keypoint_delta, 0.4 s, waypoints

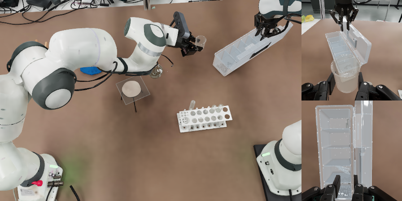R 503 915 783, -1 100 0, 56 0 -83, 30. L 194 866 694, 85 50 15, 18 -1 -98, 43. Camera 1117, -2 90 44, 100 2 0

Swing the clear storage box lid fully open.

R507499488502501498502500498 L515500508492501540506500462
